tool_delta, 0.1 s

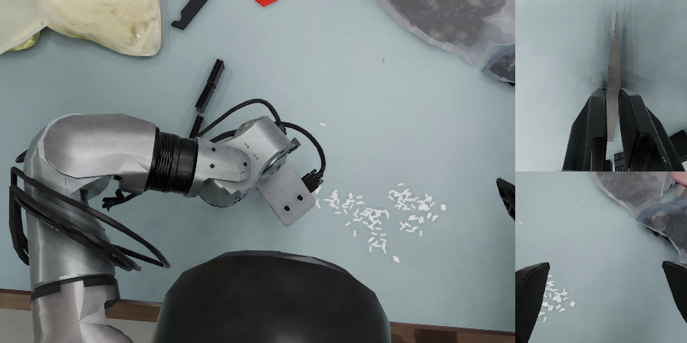R 305 521 95, -25 60 76, 95 1 31, 82. L -9 674 133, -7 100 6, -78 -1 -63, 9. Camera 687, 0 98 18, 100 0 0

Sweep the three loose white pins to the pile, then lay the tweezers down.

R500500500500500500500 L498484499500501498499
